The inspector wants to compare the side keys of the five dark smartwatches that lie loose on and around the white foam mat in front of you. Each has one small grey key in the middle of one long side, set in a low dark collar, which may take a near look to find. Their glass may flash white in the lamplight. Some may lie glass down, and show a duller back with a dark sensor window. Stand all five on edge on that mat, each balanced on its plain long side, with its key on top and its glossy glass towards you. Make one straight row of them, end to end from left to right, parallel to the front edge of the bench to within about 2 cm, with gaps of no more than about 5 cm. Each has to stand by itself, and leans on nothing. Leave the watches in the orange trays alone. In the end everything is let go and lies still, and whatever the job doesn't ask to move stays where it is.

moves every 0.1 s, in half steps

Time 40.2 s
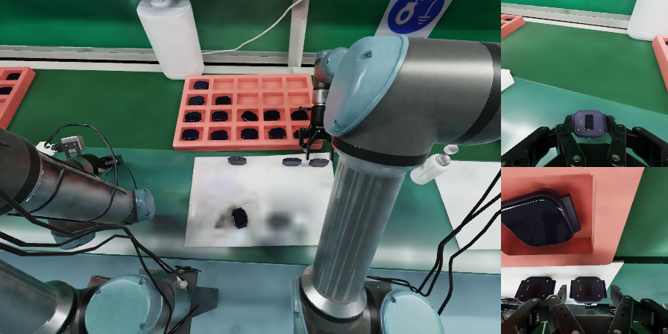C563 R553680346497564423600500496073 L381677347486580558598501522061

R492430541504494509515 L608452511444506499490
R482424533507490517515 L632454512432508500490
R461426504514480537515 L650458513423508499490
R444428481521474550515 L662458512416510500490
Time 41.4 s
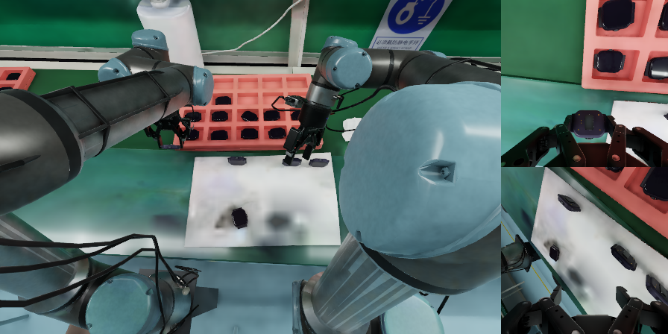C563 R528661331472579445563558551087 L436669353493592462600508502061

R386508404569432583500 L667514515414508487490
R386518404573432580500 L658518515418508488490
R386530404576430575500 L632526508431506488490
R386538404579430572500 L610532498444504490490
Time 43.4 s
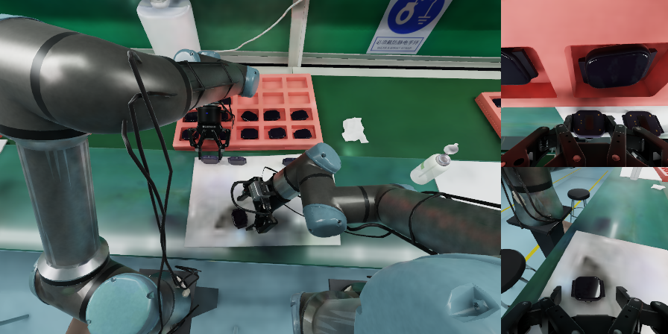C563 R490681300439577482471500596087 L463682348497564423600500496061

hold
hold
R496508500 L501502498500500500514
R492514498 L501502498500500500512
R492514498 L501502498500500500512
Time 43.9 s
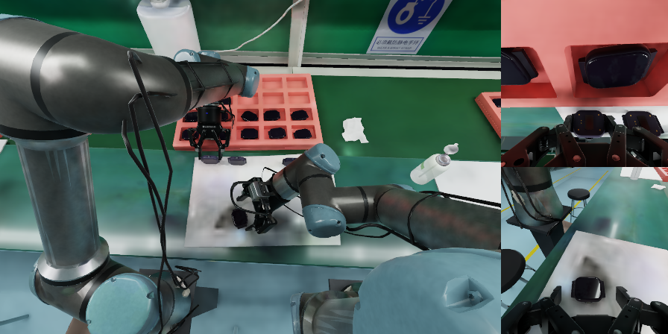C563 R489681300439577482471500596087 L463682348497564423600500496065

R490516497 L501502498500500500512
R488518496 L501502498500500500505
R488516496
R490516497
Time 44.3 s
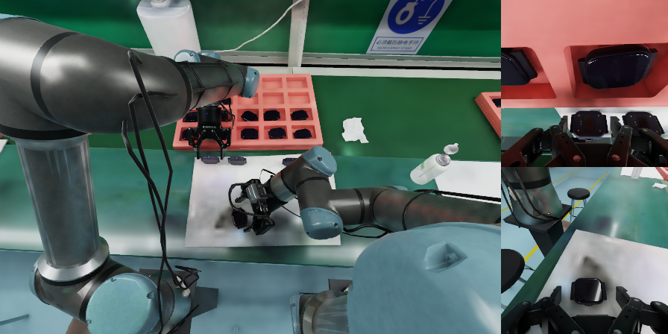C563 R488683300439577482471500596087 L463683348497564423600500496073

R492514498500500500494
R492512498500500500494
R494510499500500500480
R496506500500500500480
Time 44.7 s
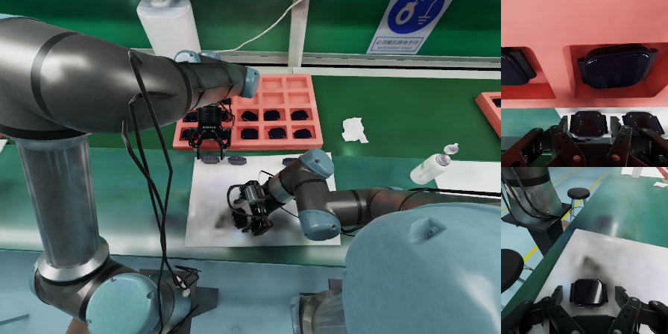C563 R487685299439577482471500596083 L463683347497564423600500496073

R498504499500500500465
R500502500500500500469
R500500500500500500475
R500500500500500500482
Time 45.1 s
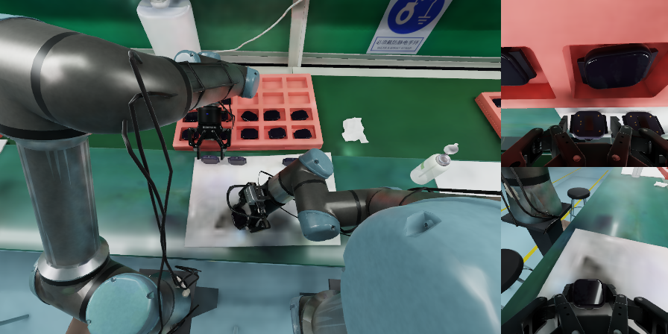C563 R487685299439577482471500596061 L463683347497564423600500496073

R500500500500500500489
R500500500498500499489
R500490500498500499489 L501490507
R500480500 L501480514
R501462503 L502460530
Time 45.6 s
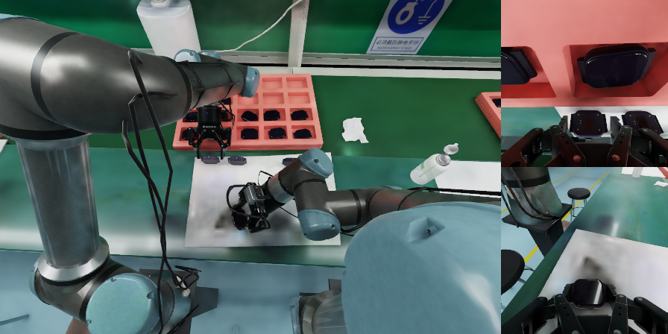C563 R487684299439577481471501596061 L463682348497564423600500496073

R501446503 L501444544
R505438512513496498490 L500424550500500500515
R508436518521492495490 L500408550500500500515
R517444532540484490490 L500398538500500500515
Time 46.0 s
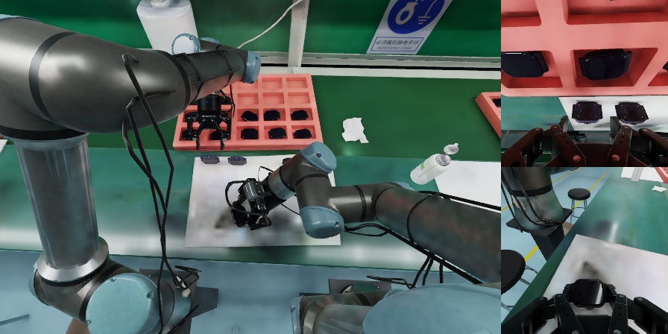C563 R487678300440578483469498595061 L464674353497564423600500496079

R522454544555476482490 L499390527500500500515
R531462560573468474490 L499402518
R536466572587460465490 L499418511
R541472579595454458490 L499444506
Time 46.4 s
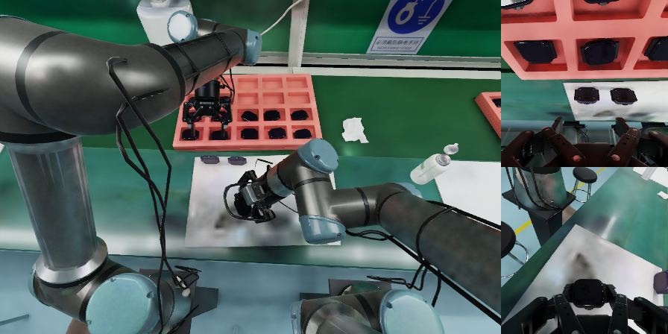C563 R491673306449586498457476587061 L464663356497564423600500496088

R545474586599450451490 L498464504
R546478588598448444490 L498480504
R547480589597446439490 L498488504
R547486589592446434490 L499494502
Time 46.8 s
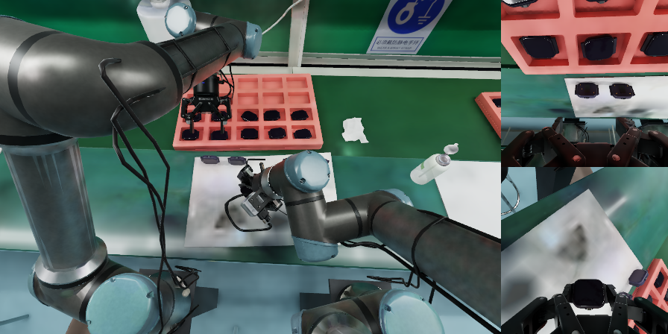C563 R496671317466591526433458560061 L464659356497564423600500496088

R547490589591446429490
R547494589586448424490
R547498589582450419490
R546502584576456418490
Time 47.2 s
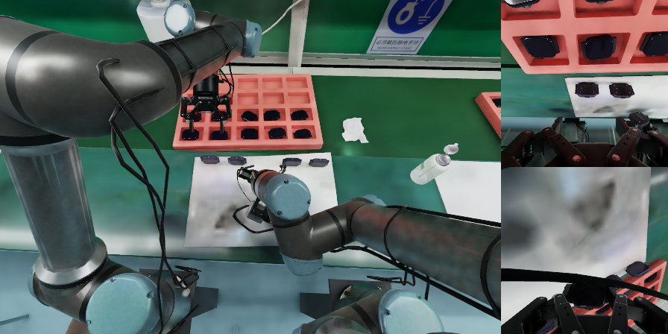C563 R502671328485583553410466528061 L463659356497564423600500496088

R542506577569460419490
R537514570557468428490
R531520565547474439490
R522532560533484456490
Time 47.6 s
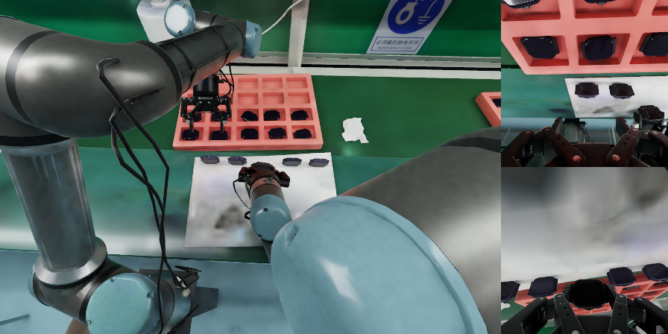C563 R506673337499570571401491508061 L463659356497564423600500496088

R515540556522490471490
R510546553513494484490
R506550548507496492490
R505544541
